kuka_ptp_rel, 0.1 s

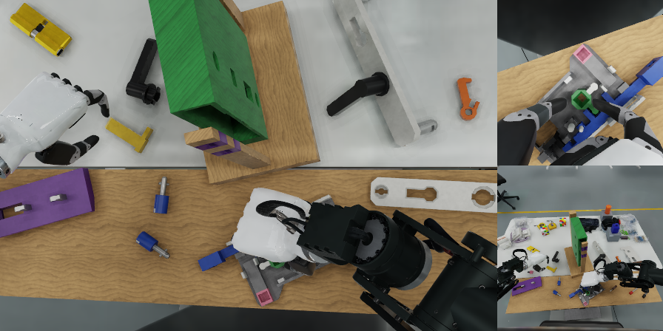R joints 54 -18 -2 79 -115 12 18, 245 -31 45, -36 0 -93, 21 97 -8, 28, tips -3 112 204, -4 160 210, -13 120 143, -34 125 144, -52 130 146. L joints -17 34 -48 -79 129 -8 -2, 399 236 50, 3 -27 -96, 91 -39 14, 31, tips 11 110 206, 12 161 211, 20 119 144, 41 125 145, 59 131 146. Camera 317 -162 859, 6 22 -97, 12 -97 -21

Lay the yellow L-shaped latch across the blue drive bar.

R: PTP_REL {A1 0.33, A2 -0.29, A3 0.20, A4 0.52, A5 0.29, A6 0.45, A7 -0.07}
R: GRIP(35.2)
L: PTP_REL {A1 0.09, A2 -0.34, A3 0.18, A4 0.53, A5 0.25, A6 0.48, A7 -0.06}
L: GRIP(27.7)
